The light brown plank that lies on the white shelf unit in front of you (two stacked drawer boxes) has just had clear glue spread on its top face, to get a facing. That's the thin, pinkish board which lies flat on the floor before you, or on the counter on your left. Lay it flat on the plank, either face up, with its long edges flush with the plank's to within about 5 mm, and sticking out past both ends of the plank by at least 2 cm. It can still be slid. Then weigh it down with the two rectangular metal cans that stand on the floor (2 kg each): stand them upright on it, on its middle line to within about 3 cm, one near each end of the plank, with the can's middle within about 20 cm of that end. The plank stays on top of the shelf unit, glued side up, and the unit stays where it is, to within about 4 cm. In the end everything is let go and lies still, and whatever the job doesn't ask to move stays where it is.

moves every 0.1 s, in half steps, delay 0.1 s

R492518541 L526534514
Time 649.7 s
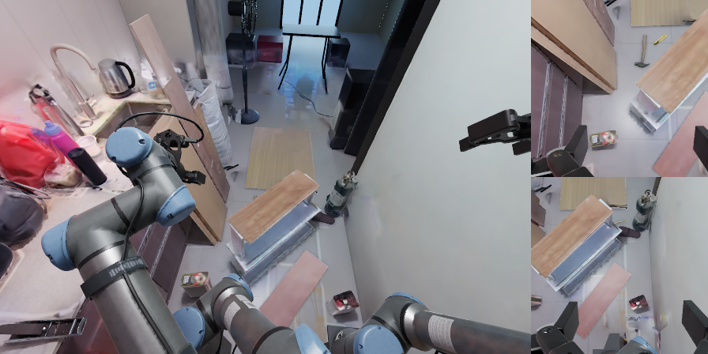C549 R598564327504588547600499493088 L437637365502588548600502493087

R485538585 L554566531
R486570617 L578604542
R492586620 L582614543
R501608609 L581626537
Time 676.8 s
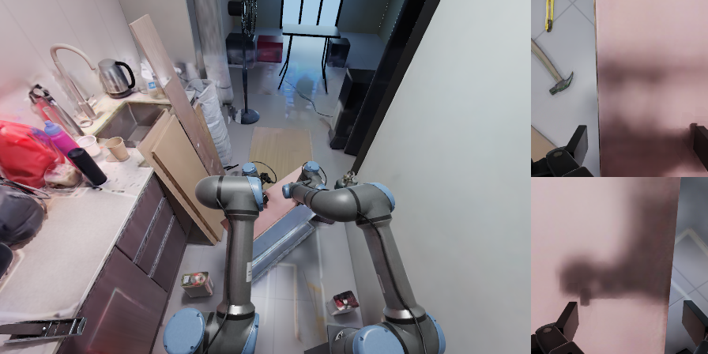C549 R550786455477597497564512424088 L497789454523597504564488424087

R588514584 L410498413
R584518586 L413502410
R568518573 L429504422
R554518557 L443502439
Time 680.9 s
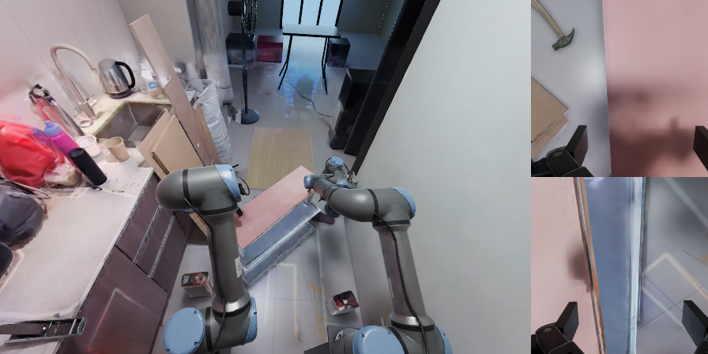C549 R583783455478598496564511424088 L461778425523597503562488422087

R569520369503510490500 L397516446493536509500
R566534373503510492500 L401532444493538507500
R562544374503510490500 L406540443491538507500
R562554376503512490500 L410554442491538507500
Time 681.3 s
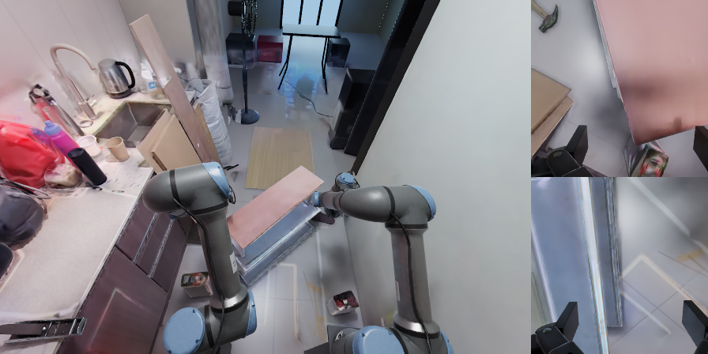C549 R595788431483599499560509420088 L442781415517598494543487411087

R557560379503512490500 L414562440493538507500
R556570383503512492500 L418570439495534507500
R554576385503512490500 L422574439497532508500
R552586383502512490500 L429580438497528508500
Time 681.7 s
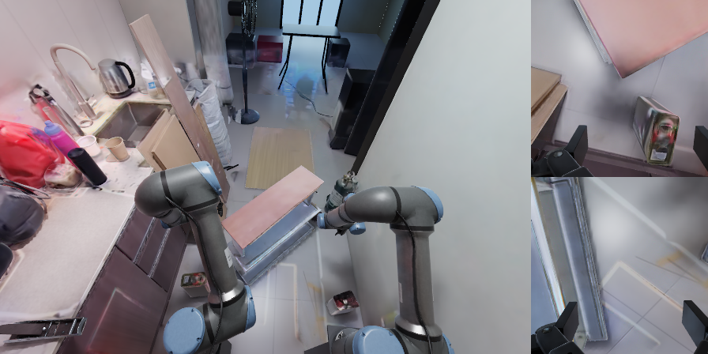C549 R605800409489599502554508416088 L427792404511599487522485404087

R550588386502512490500 L433582439499524508500
R548594388502512490500 L437586436501518508500
R547598390502514490500 L439588436502516510500
R547602392500514490500 L445592435502512510500
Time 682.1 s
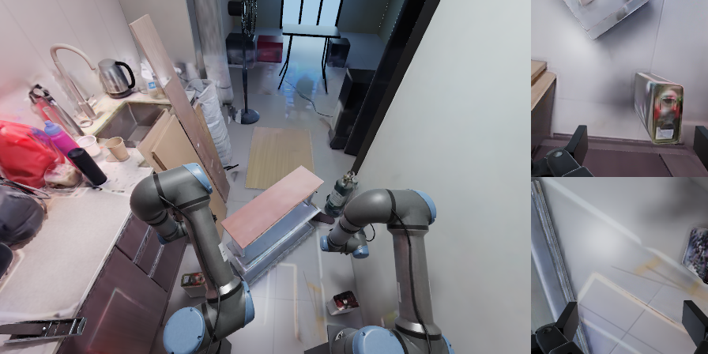C549 R613817388495600504548506412088 L415807393503599486508486401087

R547602394500514490500 L449592436504510511500
R544604396502512490500 L453596434506504511500
R544606398502514490500 L455596434506502513500
R544608400502514490500 L462598433506498513500
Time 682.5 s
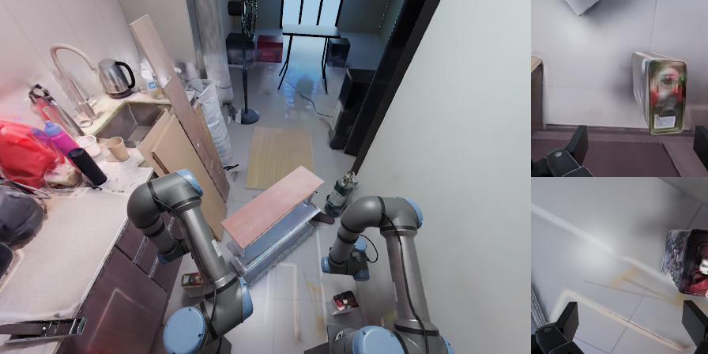C549 R621836369502600505541504409088 L405823382495599489504490401087

R544608401500516490500 L466598432508496515500
R543610403500514490500 L470600431510492516500
R543612405500516488500 L472602433508492515500
R542612409502516488500 L476600436508492515500
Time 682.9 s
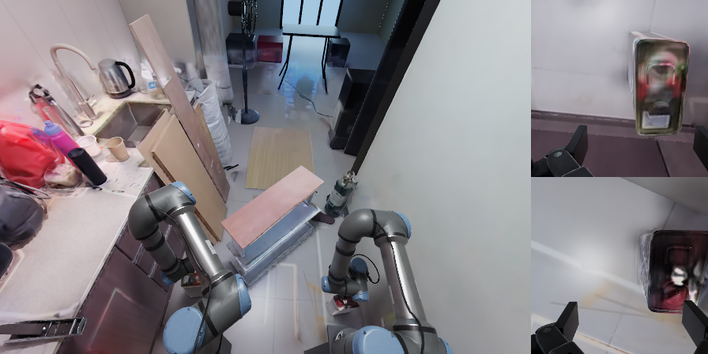C549 R629856351509599505532502405088 L399841370485599495508496400087

R539610415502516488500 L479600438506496515500
R530600436501510492500 L487594451504498513500
R521592453499506494500 L491590464501502506500
R511554479 L499554482
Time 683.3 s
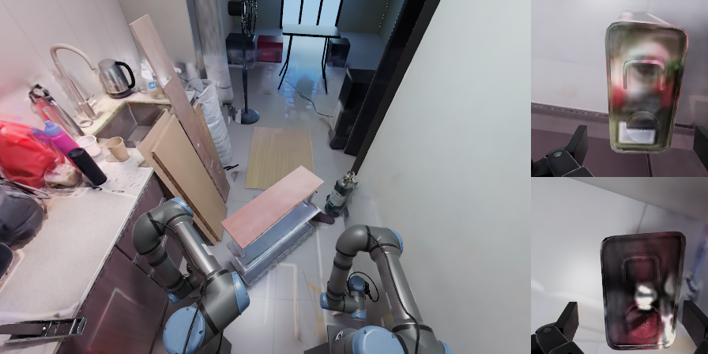C549 R635876337516599505525501403088 L395859360477597498511500401087

R505524491 L500524490
hold
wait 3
R499512496 L500514498
R496524489500502500500 L498526498
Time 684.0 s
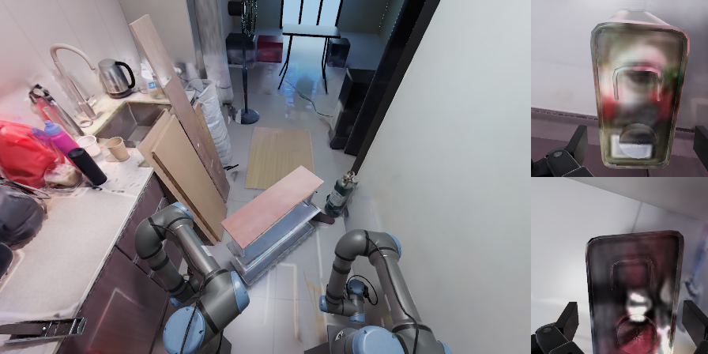C549 R636881335517599504524500403088 L395864359476597498510500400087

R496532489 L498532500
R497528495 L498530500
R500518500 L500518498
R498508500 L502510498
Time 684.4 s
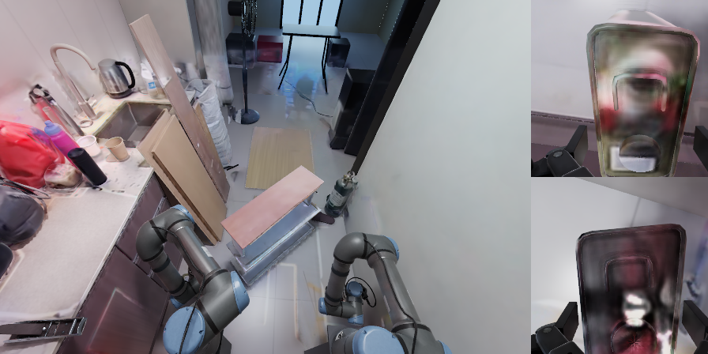C549 R635886334517599504523500403088 L394868359476597498510500400087

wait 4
R500504498 L501504496
R501508496 L501508496
R501524496 L499524496
R502538498 L498540500
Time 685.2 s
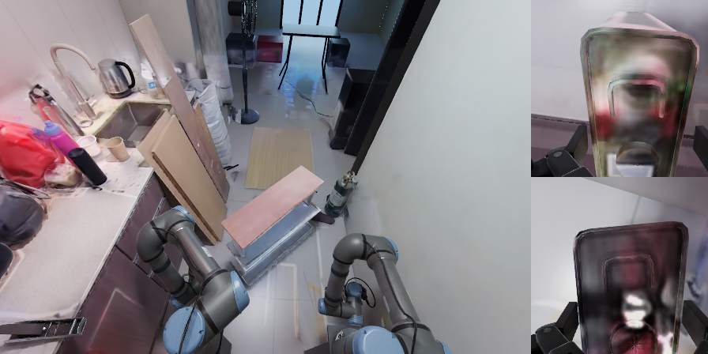C549 R635888333517599504523500403088 L395870358476597498510500400087

R502546500 L500546500
R502544500 L500544500
R500530498 L500528500
R500516498 L500518498
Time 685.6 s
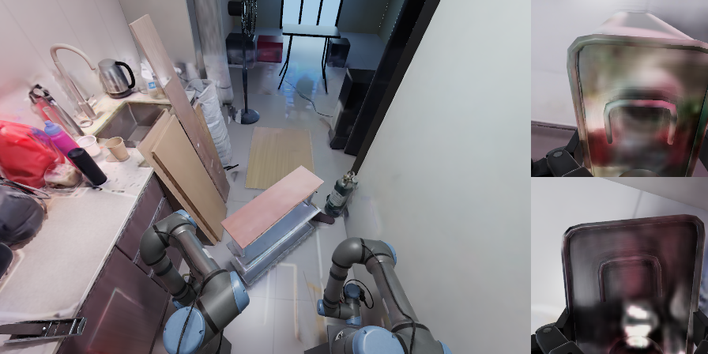C549 R635895333517599504523500403088 L395878358476597498510500400087

R500504500500500500460 L500504498500500500460
R500502500500500500460 L500502500500500500460
R500500500500500500460 L498500500500500500460
R500500500500500500460 L500500500500500500460
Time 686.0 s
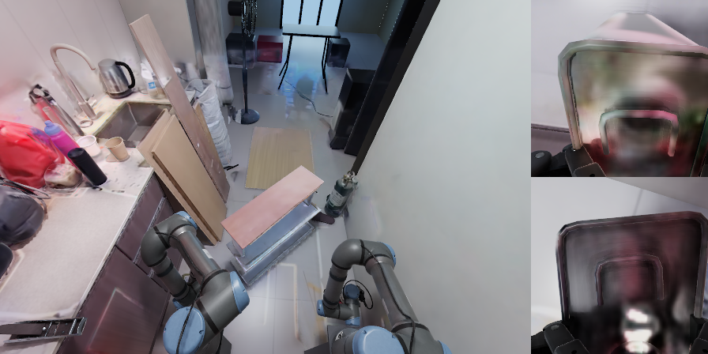C549 R635897333517598504523500403081 L395879358476597498510500400071

R500500500500500500460 L498500500500500500460
R500500500500500500460 L500500500500500500460
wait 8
R497468506 L502468502
R494436511 L503438505
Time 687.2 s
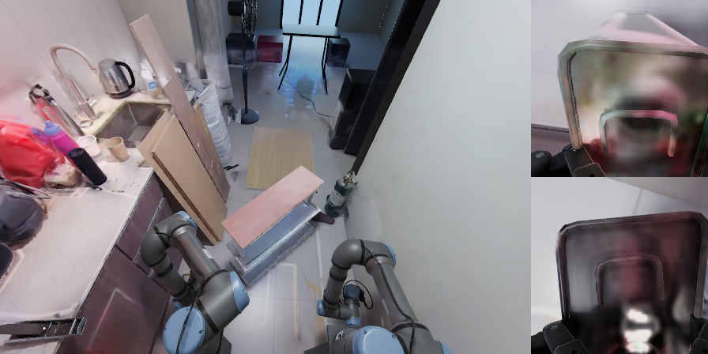C549 R635896333517599504523500403081 L395879358477597498510500400071

R487394532502498500490 L507394509500492500490
R482378554502494500490 L507374517502486502490
R474364563502492500490 L516356515502478502490
R471362568502492498490 L518354517502474502490
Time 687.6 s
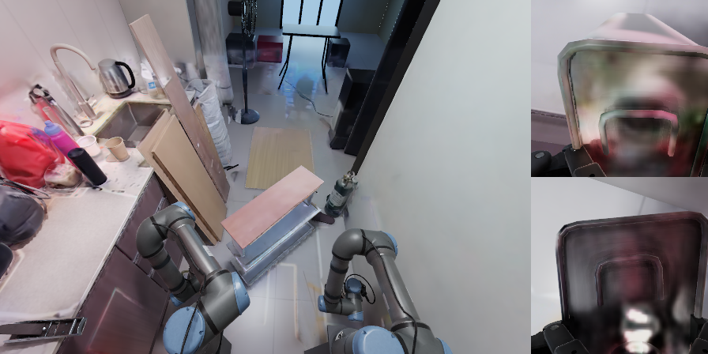C549 R632878337516599503525499403081 L397861359477597496516499401071

R469362572502492498490 L520352515502470502490
R468362576502492498490 L520352517500470502490
R468362578502492500490 L522350516500470502490
R466362578502494500490 L520352517502470500490
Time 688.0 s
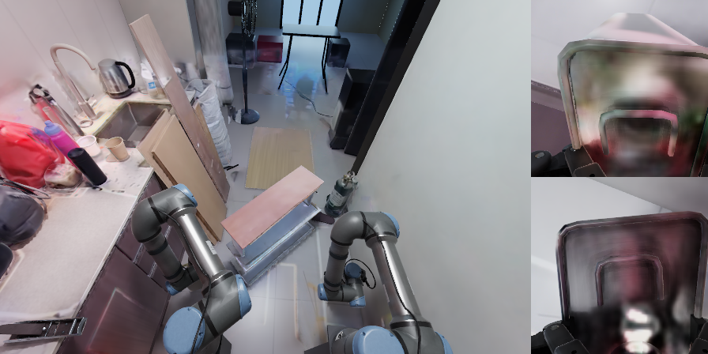C549 R627854349517599504530499405081 L402835361478597491534499406071

R465364580502494500490 L522352516502470500490
R463366581502492500490 L522354517502470500490
R463368583502492500490 L526354518502472502490
R461368583502492500490 L524356518502474502490
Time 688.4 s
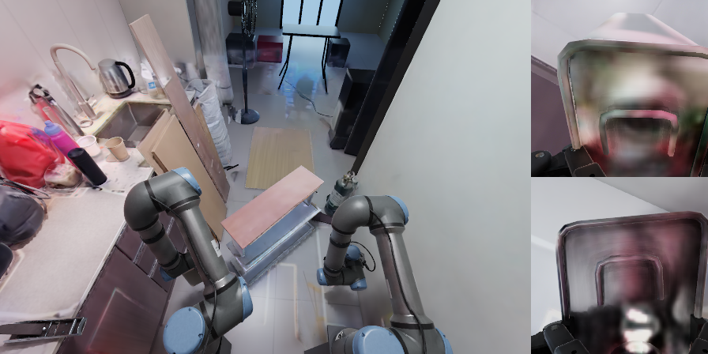C549 R620830363516599505534499406081 L407808363481597488551499414071

R458368587502492500490 L528358518502476502490
R458370589502492500490 L528358518500476502490
R456372590502492500490 L531362521502478502490
R455374592502492500490 L531364521502480500490
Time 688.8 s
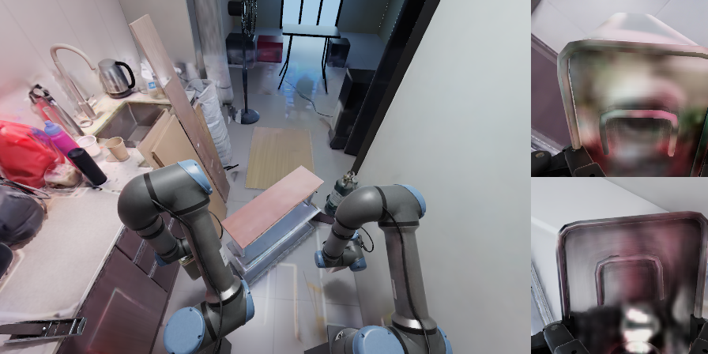C549 R613807377516599505539499408081 L412783366482597484564499423071

R455376596502492500490 L533368525502482500490
R454378600502492500490 L536370526500484500490
R452382604504492501490 L540374532502486502490
R447384605504490501490 L543378533502488502490
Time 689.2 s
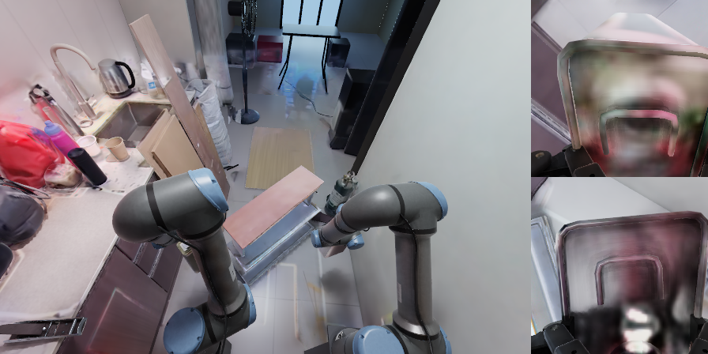C549 R605785394515599506544499410081 L419759370484597482573499431071

R447388609504490501490 L547384538502490502490
R444392613502490500490 L549390538502494500490
R444400617502490498490 L556400543
R441402618502490500490 L560406546
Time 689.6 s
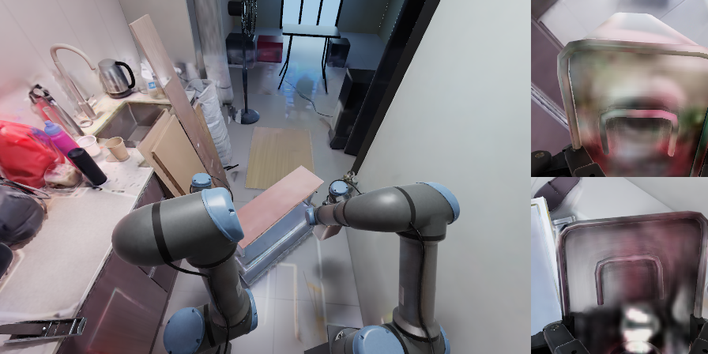C549 R595767413515599507549499413081 L428739376485597481576499435071

R441408622504490501490 L567416553
R438414626504490501490 L571424553502504500490
R435430630502490500490 L578438561502508500490
R435438632500490500490 L583448563502510500490
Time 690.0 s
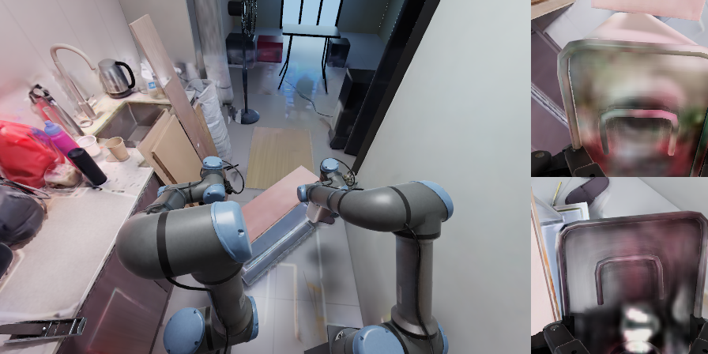C549 R584752434514599509554500416081 L440725385485597481575499434071

R433450633502490500490 L590468571502510502490
R431456635502488500490 L596478573502512500490
R433472631502490500490 L598496574502510500490
R438480626502490500490 L596506573500510500490
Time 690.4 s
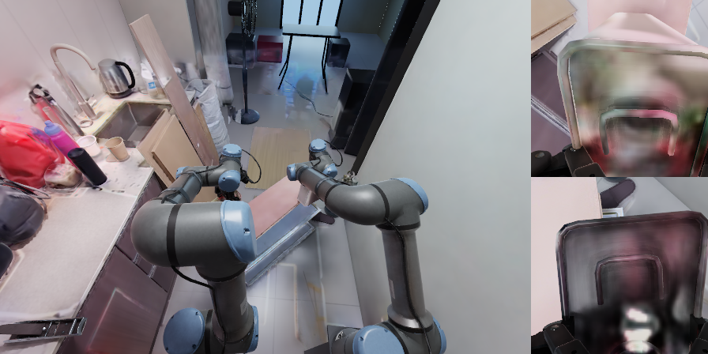C549 R572744459514599510560499420081 L457719397483597483571500429071

R445494605502492500490 L585520566
R453498592502492500490 L574522560
R465506568 L556526545
R470506560 L550524540502498500490
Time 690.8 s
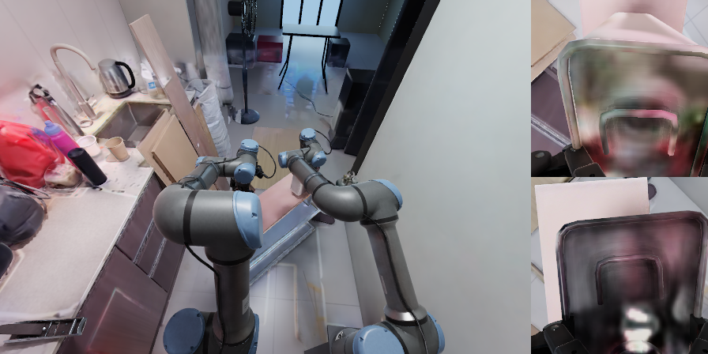C549 R563744477513599510564500423081 L472723408483597483568499427071

R477508543 L536524530
R480506537 L530522527
R486508524 L521520519
R489506521 L518518517
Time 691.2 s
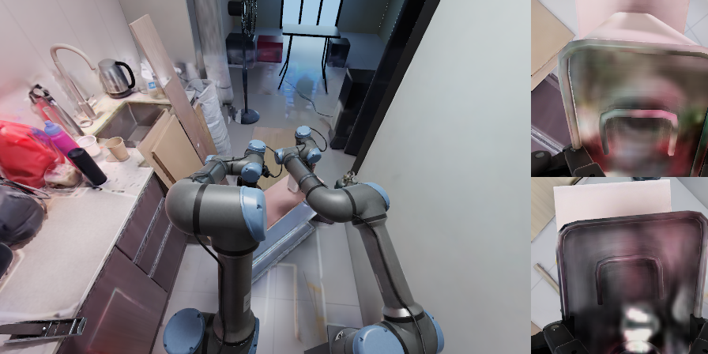C549 R559746484513599510564499423081 L479728413483597483569500427071

R492508515 L512514512
R494508515 L509514509
R495510509 L507514507
R497510508 L503516507
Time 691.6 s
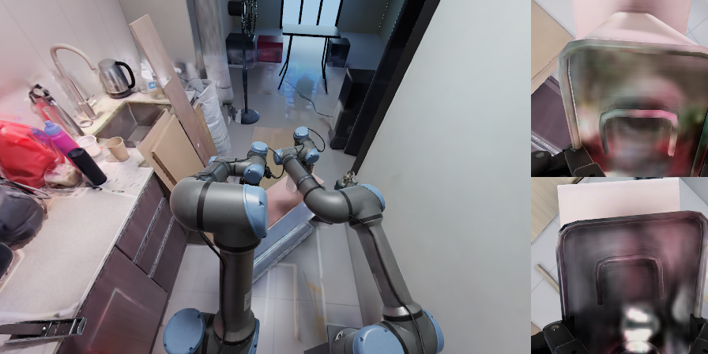C549 R558750487513599510564499423081 L481732415483597483569500427071

R497502506 L501510506
R497498506 L502504502
R497494504
R497494504
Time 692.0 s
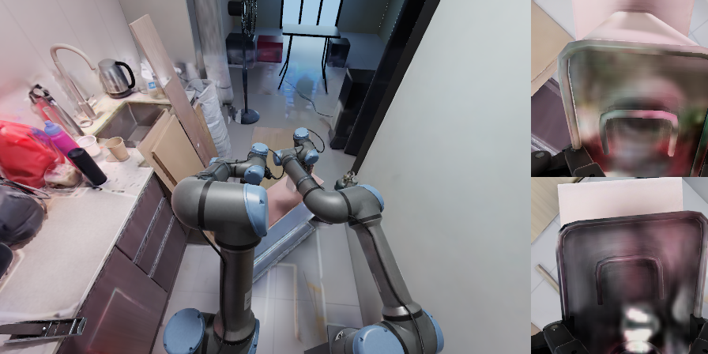C549 R558751487513599511564500423081 L481734415483597483569500427071

R498494502
R498494502
R500494502
R500494502
R500496502500498500514 L500500502500500500516
R500496502500498500507 L500500502500500500516
R500496502500500500507 L500500500500500500516
R500498500500500500506 L498500500500500500512
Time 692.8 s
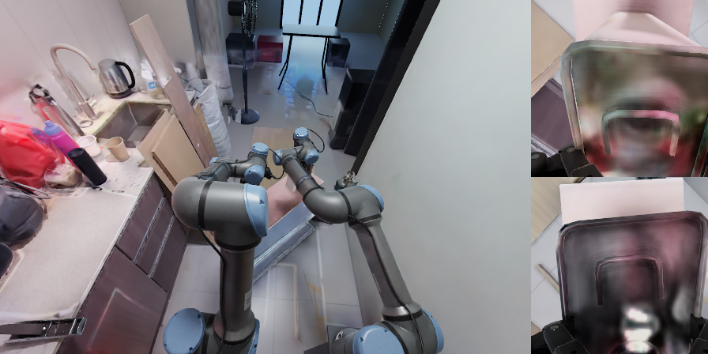C549 R558750488513599511565500424085 L481734416483597484569500427081

R500504498
R501504496
R500504498
R500504498
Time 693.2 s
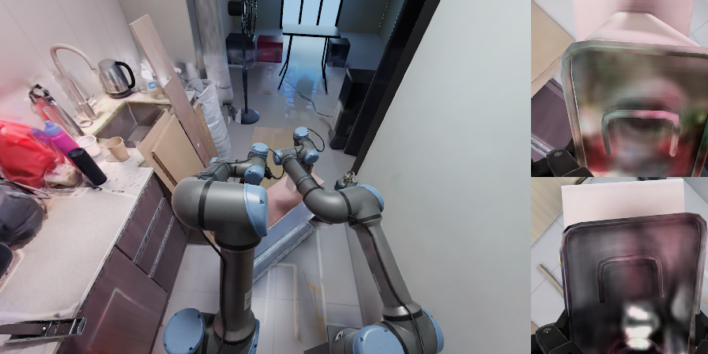C549 R558750488513599511565500424088 L481734416483597484569500427087

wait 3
R500482500 L500478500
R500460500 L500458500
R500430500 L500430502
R500410502 L500418502
R511408479 L493412481
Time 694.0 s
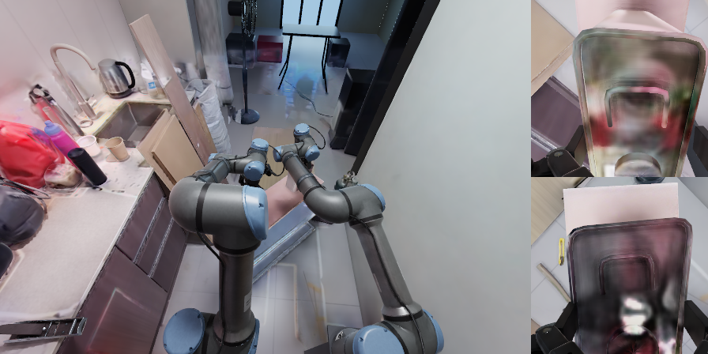C549 R558743487513599510565499424088 L481726415483597483569500427087

R521416457 L484418459
R538434423 L469438424
R549450406 L460456403
R548466410 L462472407
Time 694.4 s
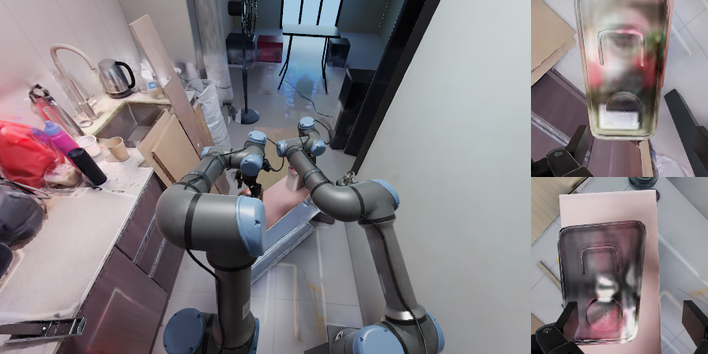C549 R562730478513599510565499424088 L478712406483597483569500427087

R537470429 L471476427
R520484465 L485488465
R510490485 L494494485
R502496500
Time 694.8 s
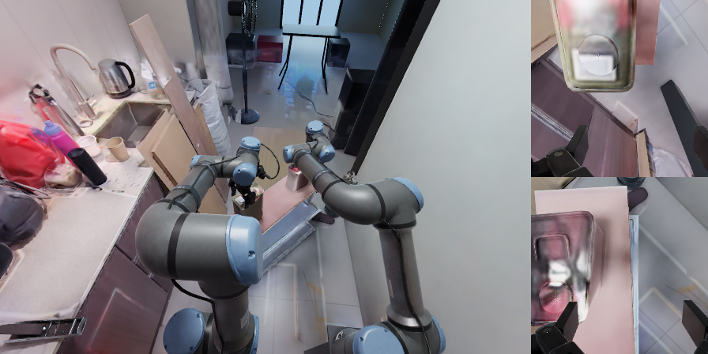C549 R567726466513599511565500424088 L473709394483597484569500427087

hold
hold
hold
hold
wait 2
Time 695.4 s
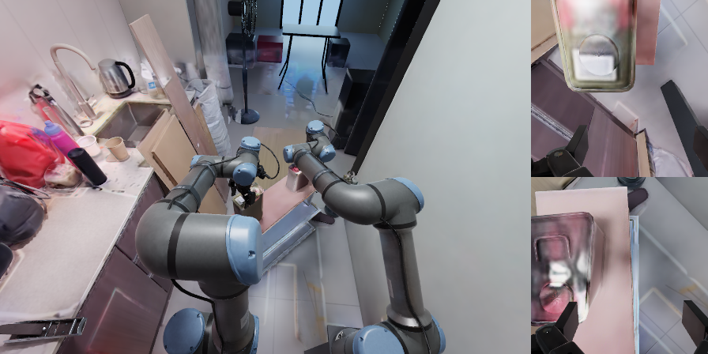C549 R568725466513599511565500424088 L473709394483597484569500427087

hold
hold
hold
hold
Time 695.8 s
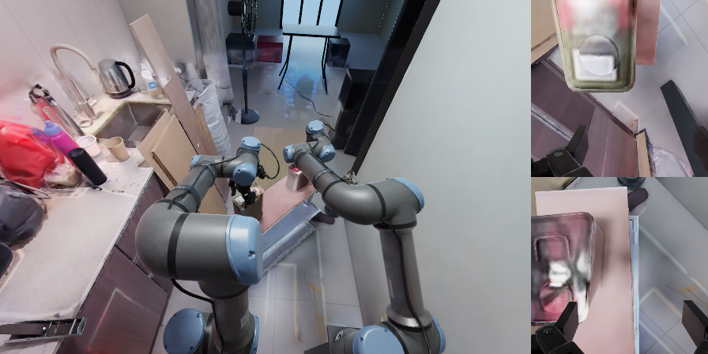C549 R568725466513599511565500424088 L473709394483597484569500427087

hold
hold
hold
hold
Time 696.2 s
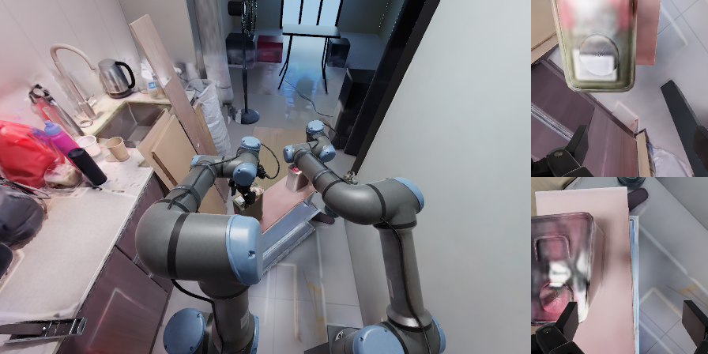C549 R568725466513599511565500424088 L473709394483597484569500427087

hold
hold
hold
hold
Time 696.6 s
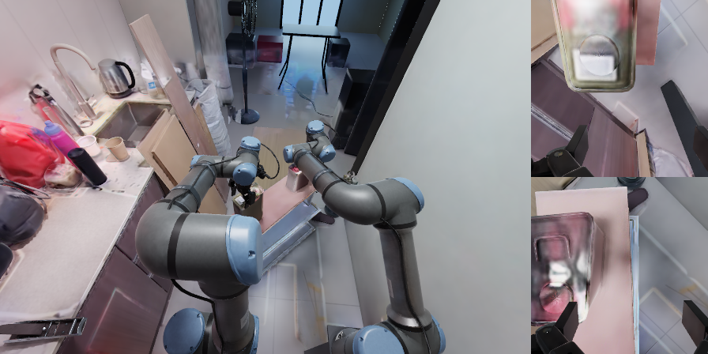C549 R568725466513599511565500424088 L473709394483597484569500427087

done
